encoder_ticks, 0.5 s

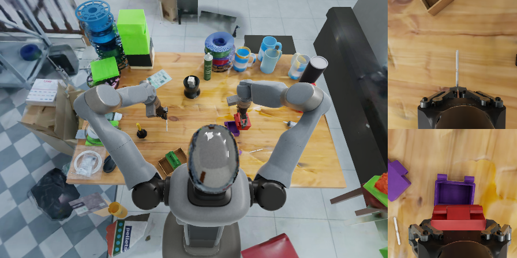R joints -118 -66 60 89 52 -21 -50, 496 -216 77, -2 -8 -100, 99 16 -3, 94. L joints 108 61 -44 -95 12 -35 9, 505 225 88, 12 -22 -97, -5 97 -23, 5. Camera -190 39 1229, 48 2 -88, 2 -100 -1
710,1300,2728,3064,2641,1805,1479,94,3272,2740,1547,970,2184,1653,2153,5

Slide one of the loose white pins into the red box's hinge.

678,1368,2857,3059,2756,1975,1439,53,3318,2674,1439,1035,2110,1644,1992,0
